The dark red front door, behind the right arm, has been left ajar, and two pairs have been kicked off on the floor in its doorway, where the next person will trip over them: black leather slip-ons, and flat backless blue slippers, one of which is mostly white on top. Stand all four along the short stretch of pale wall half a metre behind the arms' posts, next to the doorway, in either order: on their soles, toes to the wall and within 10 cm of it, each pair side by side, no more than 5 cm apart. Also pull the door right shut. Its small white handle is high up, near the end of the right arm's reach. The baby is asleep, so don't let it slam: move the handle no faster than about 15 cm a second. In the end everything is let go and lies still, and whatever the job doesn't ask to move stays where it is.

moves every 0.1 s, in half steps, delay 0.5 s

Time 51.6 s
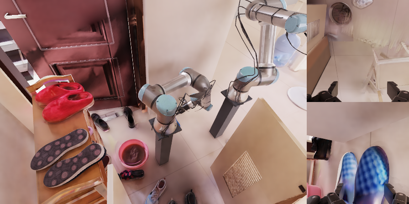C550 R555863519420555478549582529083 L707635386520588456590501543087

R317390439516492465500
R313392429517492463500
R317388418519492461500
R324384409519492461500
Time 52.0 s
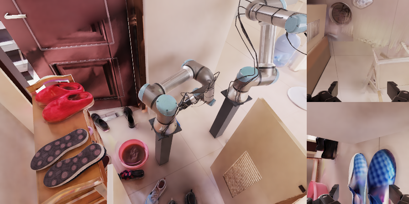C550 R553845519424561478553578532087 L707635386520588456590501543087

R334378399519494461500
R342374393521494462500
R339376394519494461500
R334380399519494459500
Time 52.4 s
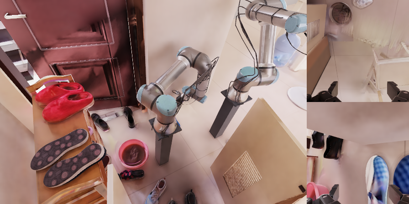C550 R531832512434573480563567539087 L707635386520588456590501543087

R320396417516496456500
R308410432514498454500
R298442461511502451500
R290472486509504451500
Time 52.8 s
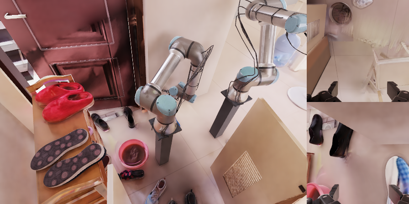C550 R510818500447584485572553545087 L707635386520588456590501543087

R295516518506510454500
R300552541506512456500
R313586565504516462500
R325612578504518464500
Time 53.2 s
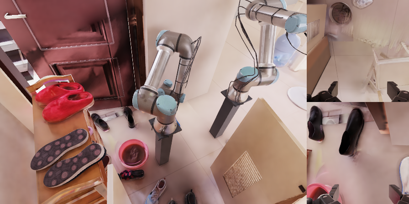C550 R488807490464593489579536549087 L707635386520588456590501543087

R340632585503520468500
R351646588502520472500
R373648580503518476500
R390648570502516480500
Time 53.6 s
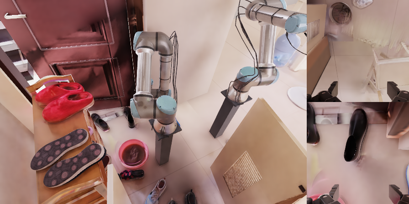C550 R464809493482598492586519547087 L707635386520588456590501543087

R419638551502512484500
R443626536501510488500
R464592523502506492500
R481562512501504496500
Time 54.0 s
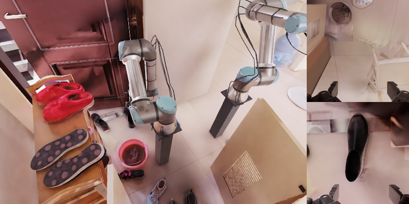C550 R446825503495600494591507540087 L707635386520588456590501543087

R490534506
R497518503
R500508502
R500504500
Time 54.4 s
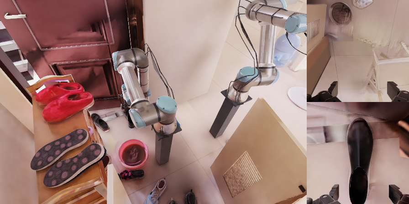C550 R436841509501600495594501535087 L707635386520588456590501543087

hold
hold
hold
hold
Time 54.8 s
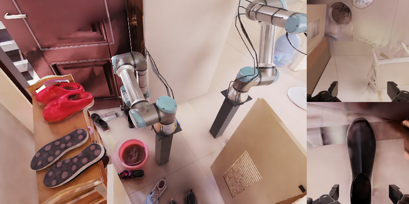C550 R435845510501600495594501534087 L707635386520588456590501543087

R500530500
R500560500
R500590498
R500610498
R501612496
R501608496
R501592496
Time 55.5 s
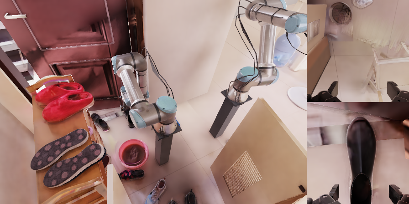C550 R435847510501600495594500534087 L707635386520588456590501543087

R501580496
R501562496
R500548498
R500536498
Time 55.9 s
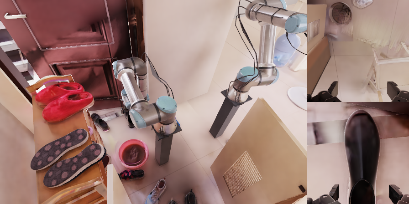C550 R435860509501600495594500534087 L707635386520588456590501543087

R500530500
R500522500
R500514500
R500508500500502500460
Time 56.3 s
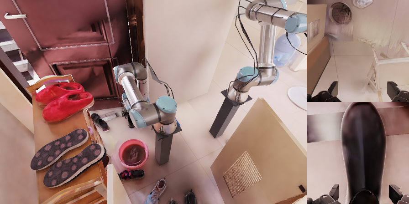C550 R435869509501600495594500534087 L707635386520588456590501543087

R500504500500502500460
R500502502500502500460
hold
R500500500500500500460
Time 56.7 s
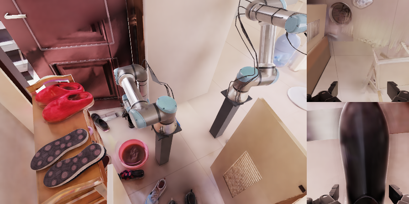C550 R435872509501600495594500534087 L707635386520588456590501543087

R500500500500500500460
R500500500500500500460
R500500500500500500460
hold
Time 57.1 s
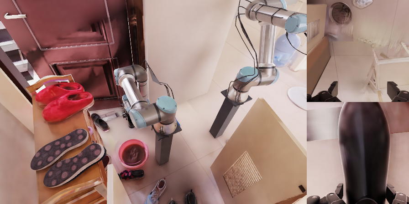C550 R435873509502600495594500534068 L707635386520588456590501543087

hold
hold
hold
R500490500
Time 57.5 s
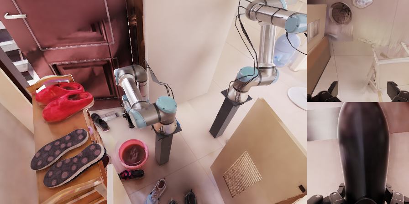C550 R435873509502600495594500534068 L707635386520588456590501543087

R500478500
R500450502
R498424502
R496400507
R496384507
R497406505
R499432504
R499458504
R500476502
R499486504
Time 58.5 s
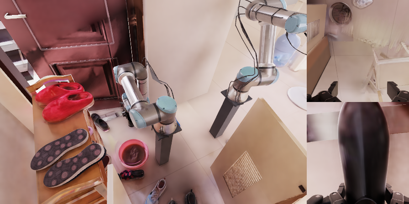C550 R435864509502600495594500533068 L707635386520588456590501543087

R499492504
R499494504
R500496502
hold
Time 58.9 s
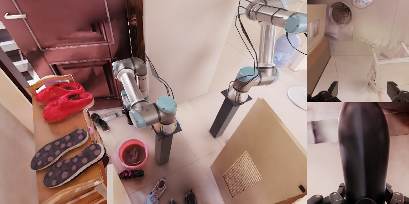C550 R435856509502600495594500533068 L707635386520588456590501543087

hold
hold
hold
R505468487498498500490
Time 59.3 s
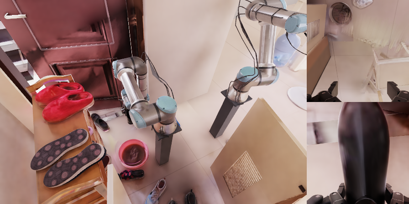C550 R435855509502600495594500534068 L707635386520588456590501543087

R510434476
R527406436495494497490
R541386400491490496490
R558388361487486493490
R568394333483484492490
R577406312481482492490
R581416301481480492490
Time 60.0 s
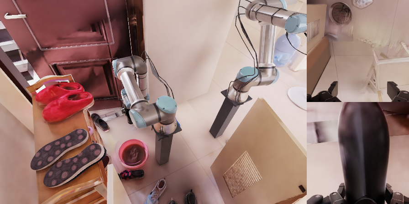C550 R436851507502600494594500534068 L707635386520588456590501543087

R587424296479480491490
R591430295479480491490
R604428302477480493490
R614424310477480493490
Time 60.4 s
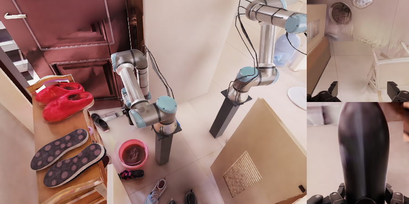C550 R443838491505599489592500539068 L707635386520588456590501543087

R638412353477482495490
R657402394477484495490
R662402471480490496490
R664404535484496497490
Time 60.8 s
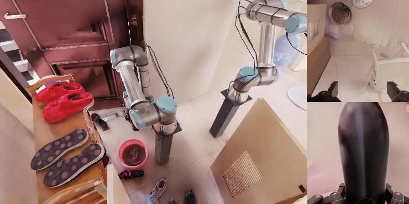C550 R453829466510598481588500547068 L707635386520588456590501543087

R663418586488500497490
R664428617492502498490
R674448627498504502490
R682464631502506502490
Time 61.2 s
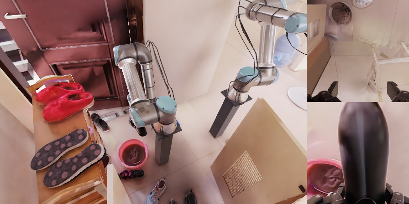C550 R470818450514595473585503553068 L707635386520588456590501543087

R694486621505506503490
R703504609509506504490
R710522596513506505490
R715538585515506505490
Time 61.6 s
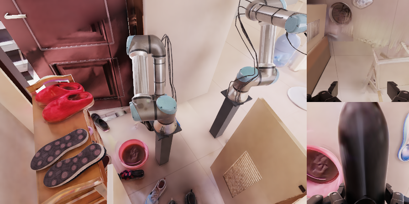C550 R489809461514594469585505553068 L707635386520588456590501543087

R714552579517506506490
R712562576517506506490
R708572577519506506490
R703580580519504506490
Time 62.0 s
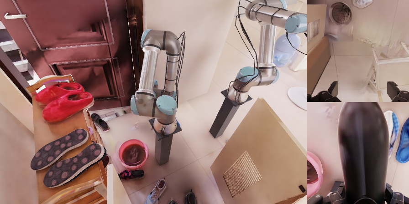C550 R512807476512595471586505551068 L707635386520588456590501543087

R698588585521504507490
R693594588521504507490
R687604591521504507490
R680612592519506506490
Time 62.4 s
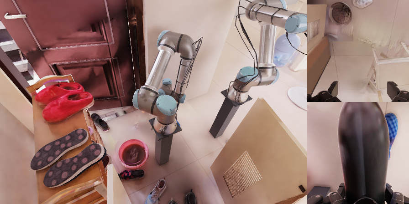C550 R538813486509597478587503549068 L707635386520588456590501543087

R661634587517504506490
R642654581515504505490
R599674561511504505490
R560688544507502504490
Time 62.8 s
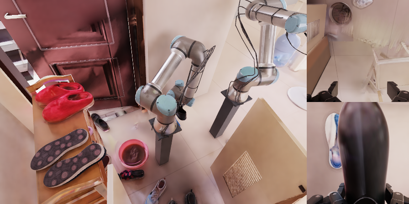C550 R562823497506599486588501548068 L707635386520588456590501543087

R529680525
R511668515
R501638506
R498610502
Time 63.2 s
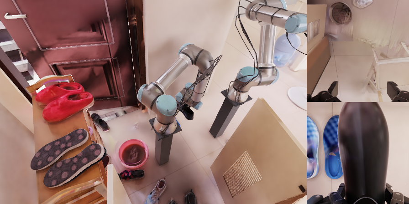C550 R581840508504600493589500546068 L707635386520588456590501543087

R496584499
R497564497
R497544497
R497528497
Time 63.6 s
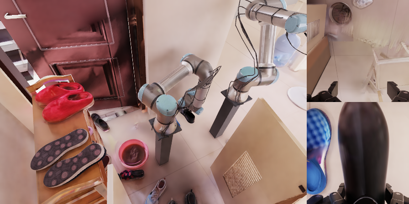C550 R585860511503600495589500546068 L707635386520588456590501543087

R497518497
R497510497
R496506499
R496502499
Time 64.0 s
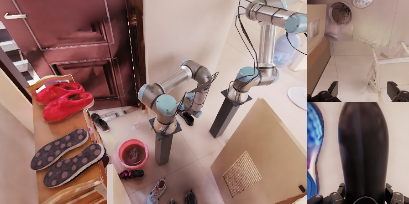C550 R585870511503600495589500546068 L707635386520588456590501543087

hold
hold
hold
hold
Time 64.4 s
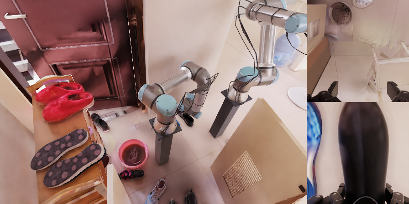C550 R585872511503600495589500546068 L707635386520588456590501543087

R500496500500500500519
R502496500500500500519
R504466501500500500519
R503436503500500500519
R504392499500500500518
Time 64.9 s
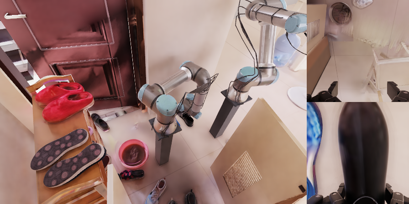C550 R584872511502600495589500546068 L707635386520588456590501543087

R503358497
R473336484500498500500
R443324471498494502500
R400332459498490502500
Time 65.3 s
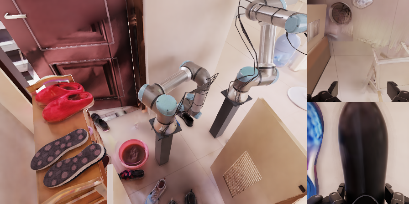C550 R584870511502600495589500546085 L707635386520588456590501543087

R368342450495486503500
R343356442495484503500
R329368439493484503500
R317378437493484503500
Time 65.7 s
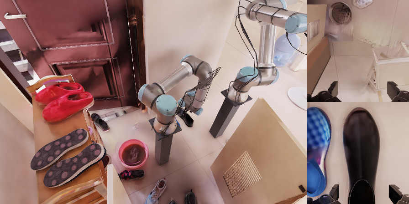C550 R583853510502600495589501546087 L707635386520588456590501543087

R311386437493484505500
R307394438493482505500
R302400439493482505500
R298410442493482505500
